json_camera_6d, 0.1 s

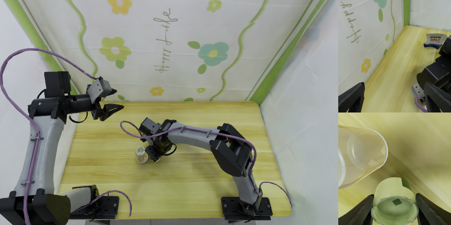R -62 194 900, -23 55 80, 70 -47 53, 45. L -185 -46 687, 79 -14 60, 45 80 -40, 66. Camera 908, 2 -56 -83
{"right": {"position": [-0.062, 0.194, 0.900], "rotation": [-0.671, -0.688, 0.277, 0.704, -0.474, 0.529], "gripper": 0.045}, "left": {"position": [-0.185, -0.046, 0.687], "rotation": [0.421, -0.580, -0.697, 0.447, 0.802, -0.397], "gripper": 0.066}}

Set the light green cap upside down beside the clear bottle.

{"right": {"position": [-0.039, 0.206, 0.910], "rotation": [-0.697, -0.595, 0.400, 0.717, -0.576, 0.392], "gripper": 0.028}, "left": {"position": [-0.204, -0.037, 0.678], "rotation": [0.451, -0.694, -0.561, 0.494, 0.718, -0.490], "gripper": 0.066}}
